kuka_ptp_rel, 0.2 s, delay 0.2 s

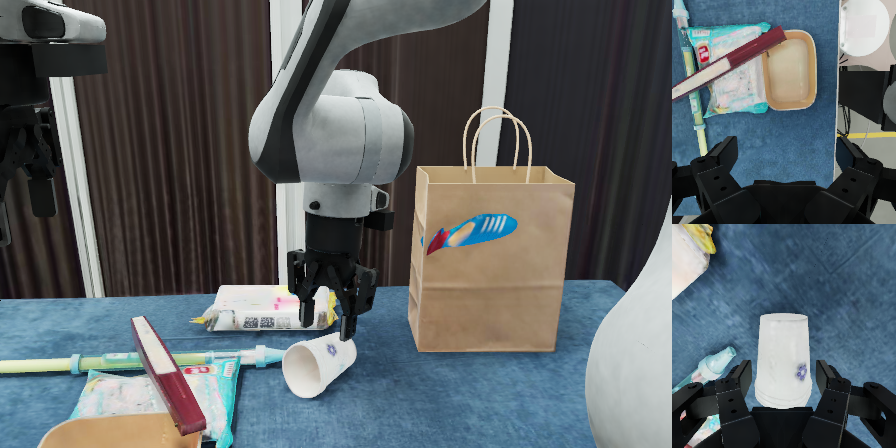R joints 17 23 4 -120 8 138 6, 522 -35 83, -12 8 -99, -61 -80 0, 57. L joints 0 -39 0 -154 -1 112 44, 325 244 296, -3 -1 -100, -100 -1 3, 85. Camera -186 -27 462, 95 -3 -32, -3 -100 0

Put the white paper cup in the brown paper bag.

R: PTP_REL {A1 0.02, A2 0.62, A3 0.04, A4 -0.11, A5 0.08, A6 0.71, A7 -0.12}
R: GRIP(57.4)
